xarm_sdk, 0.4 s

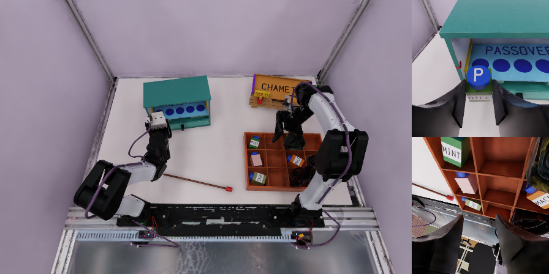R 280 -248 141, -7 36 -93, -14 -93 -35, 51. L 364 252 156, 97 22 -4, 22 -97 -3, 38. Camera -159 29 954, 49 3 -87, 1 -100 -2
right.set_servo_cartesian([279.8, -247.6, 140.5, -159.2, 6.4, -6.2])
right.set_gripper_position(485)
left.set_servo_cartesian([363.9, 252.0, 156.3, -143.0, -87.3, -24.1])
left.set_gripper_position(358)

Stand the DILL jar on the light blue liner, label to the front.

right.set_servo_cartesian([266.5, -289.9, 118.2, -169.8, -1.3, 16.6])
right.set_gripper_position(493)
left.set_servo_cartesian([365.6, 252.3, 168.0, -161.9, -89.8, -4.7])
left.set_gripper_position(0)
